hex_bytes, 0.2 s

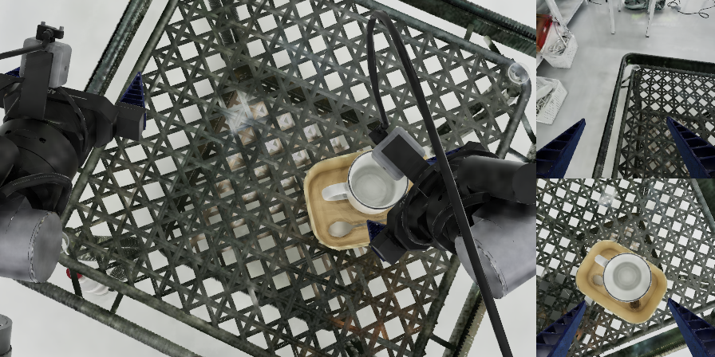R 162 984 160, -31 90 31, 70 0 71, 103. L -201 911 294, 21 57 79, 97 -2 -24, 103. Camera 1118, 0 98 18, 100 0 0

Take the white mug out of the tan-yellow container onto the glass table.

7FC805973800800800000800800800800800800000
